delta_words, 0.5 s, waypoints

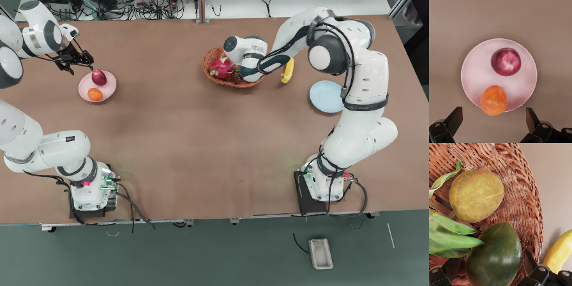R 232 1093 853, 46 85 25, 76 -52 38, 85. L -620 967 755, 5 100 -3, 95 -4 30, 85. Camera 1137, 1 93 37, 100 -1 0

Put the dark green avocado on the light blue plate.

R right 2 near 1 tipaway 0 close 1 L right 2 up 5 near 5 tipaway 0 close 1
